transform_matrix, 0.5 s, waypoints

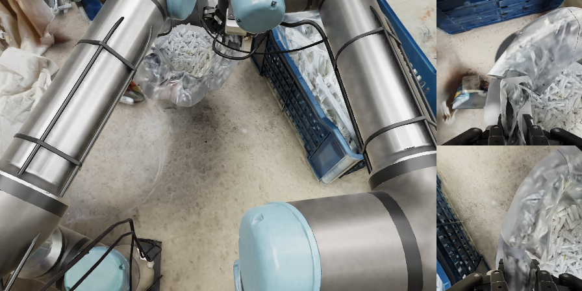R 511 -36 273, 1 5 -100, 9 99 5, 34. L 532 175 311, 0 6 -100, -11 -99 -6, 26. Camera 14 -4 978, 32 0 -95, -1 -100 -1
right matrix: -0.996 0.089 0.010 0.511 0.089 0.995 0.048 -0.036 -0.005 0.049 -0.999 0.273; gripper: 0.034
left matrix: 0.993 -0.115 0.003 0.532 -0.115 -0.992 0.055 0.175 -0.003 -0.055 -0.998 0.311; gripper: 0.026

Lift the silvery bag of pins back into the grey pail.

right matrix: -0.996 0.087 0.009 0.541 0.088 0.995 0.049 -0.023 -0.004 0.049 -0.999 0.247; gripper: 0.000
left matrix: 0.993 -0.114 0.005 0.562 -0.114 -0.992 0.055 0.187 -0.002 -0.055 -0.998 0.289; gripper: 0.000
